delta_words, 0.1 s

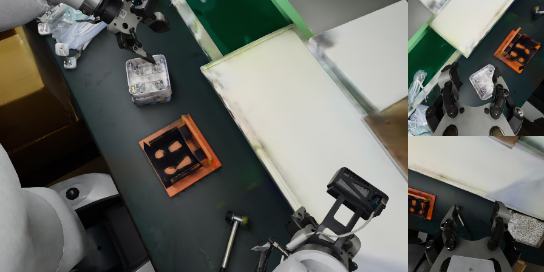R 200 535 12, 40 83 39, 77 -8 -63, 80. L -104 591 412, 72 65 -23, -35 6 -94, 71. Camera 767, 0 95 31, 100 0 0

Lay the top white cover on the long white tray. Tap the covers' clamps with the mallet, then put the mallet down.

R left 15 down 18 near 7 tipnear 3 ccw 2 tipleft 2 close 9 L left 12 down 9 near 1 cw 5 tipleft 1 close 9
